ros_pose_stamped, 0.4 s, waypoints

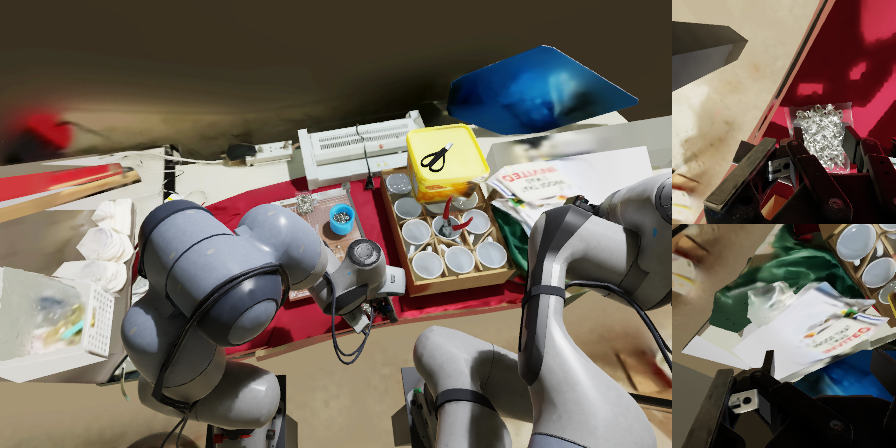R 244 -508 419, 40 -32 -86, 62 79 -1, 88. L 244 -89 28, 2 -11 -99, 80 60 -5, 41. Camera -123 16 1096, 51 -2 -86, -6 -100 -1
right_pose: {position: {x: 0.2442, y: -0.5085, z: 0.4192}, orientation: {x: 0.313, y: 0.912, z: -0.090, w: 0.248}}
right_gripper: {position: 0.0880}
left_pose: {position: {x: 0.2440, y: -0.0886, z: 0.0276}, orientation: {x: 0.447, y: 0.893, z: -0.044, w: 0.030}}
left_gripper: {position: 0.0409}

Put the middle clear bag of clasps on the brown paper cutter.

left_pose: {position: {x: 0.2866, y: -0.0401, z: 0.0997}, orientation: {x: 0.384, y: 0.922, z: -0.017, w: 0.048}}
left_gripper: {position: 0.0011}
